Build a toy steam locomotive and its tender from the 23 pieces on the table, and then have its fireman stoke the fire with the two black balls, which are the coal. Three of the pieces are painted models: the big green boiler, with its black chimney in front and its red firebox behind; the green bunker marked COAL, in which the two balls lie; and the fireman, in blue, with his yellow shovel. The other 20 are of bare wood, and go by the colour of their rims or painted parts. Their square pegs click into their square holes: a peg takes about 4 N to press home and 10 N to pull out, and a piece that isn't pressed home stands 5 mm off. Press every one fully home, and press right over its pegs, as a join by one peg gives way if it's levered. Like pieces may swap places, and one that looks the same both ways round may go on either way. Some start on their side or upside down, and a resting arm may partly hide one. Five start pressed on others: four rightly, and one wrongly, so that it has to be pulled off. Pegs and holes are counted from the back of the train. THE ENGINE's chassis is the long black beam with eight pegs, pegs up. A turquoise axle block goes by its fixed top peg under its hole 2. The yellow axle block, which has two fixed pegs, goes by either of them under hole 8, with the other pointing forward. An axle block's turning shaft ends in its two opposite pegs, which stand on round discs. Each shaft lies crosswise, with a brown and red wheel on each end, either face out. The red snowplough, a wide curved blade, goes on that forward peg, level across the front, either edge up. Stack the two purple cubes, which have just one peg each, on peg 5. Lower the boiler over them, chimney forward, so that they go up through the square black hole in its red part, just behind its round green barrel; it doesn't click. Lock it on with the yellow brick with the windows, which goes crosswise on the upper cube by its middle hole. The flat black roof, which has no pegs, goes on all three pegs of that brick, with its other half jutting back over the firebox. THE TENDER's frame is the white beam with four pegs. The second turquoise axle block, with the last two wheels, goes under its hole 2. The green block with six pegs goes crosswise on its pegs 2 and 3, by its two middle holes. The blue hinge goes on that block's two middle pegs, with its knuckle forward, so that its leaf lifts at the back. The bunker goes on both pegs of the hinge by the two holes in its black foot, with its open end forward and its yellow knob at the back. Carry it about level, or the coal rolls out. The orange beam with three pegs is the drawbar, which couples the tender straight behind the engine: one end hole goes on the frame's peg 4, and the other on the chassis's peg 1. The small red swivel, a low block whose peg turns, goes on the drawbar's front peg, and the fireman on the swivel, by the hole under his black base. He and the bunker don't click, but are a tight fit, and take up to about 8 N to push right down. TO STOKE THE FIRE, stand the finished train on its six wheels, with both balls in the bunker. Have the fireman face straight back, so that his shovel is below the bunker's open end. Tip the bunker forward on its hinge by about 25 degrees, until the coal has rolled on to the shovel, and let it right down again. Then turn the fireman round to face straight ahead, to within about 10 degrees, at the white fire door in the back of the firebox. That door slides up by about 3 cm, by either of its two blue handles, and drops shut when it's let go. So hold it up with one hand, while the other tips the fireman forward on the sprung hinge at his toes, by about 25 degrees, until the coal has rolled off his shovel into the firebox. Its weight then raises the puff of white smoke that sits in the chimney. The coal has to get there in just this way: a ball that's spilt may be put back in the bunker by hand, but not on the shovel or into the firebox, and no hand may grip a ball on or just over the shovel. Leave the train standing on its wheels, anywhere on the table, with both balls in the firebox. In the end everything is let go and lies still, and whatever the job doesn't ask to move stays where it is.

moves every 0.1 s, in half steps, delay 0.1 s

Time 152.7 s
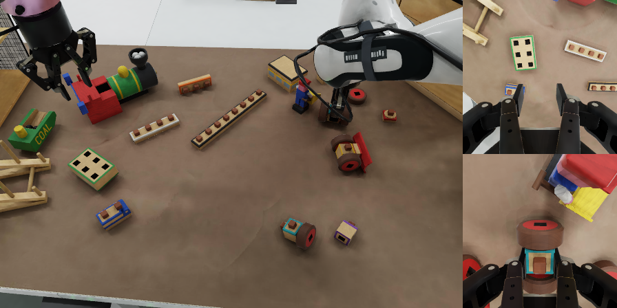C552 R559671413501600503528497596032e587561301 L423615380500600500567500574045e408537261

R484420483498522500490
R475426470496534500490
R456444456496544502490
R443462445494548503490
R434476434494548503490
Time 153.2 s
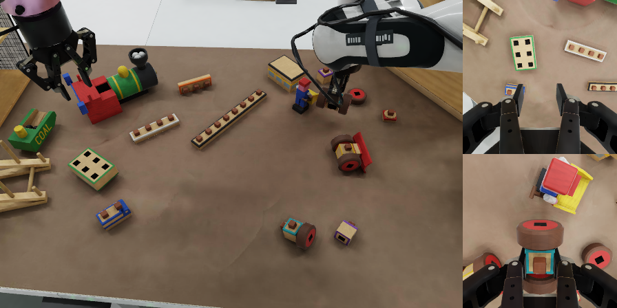C552 R556658412501600504544496590032e586557297 L423615380500600500567500574045e408537261

R429484422494550503490
R450490434494536503490
R451492430494534503490
R451494426494536503490
R458496434494532503490
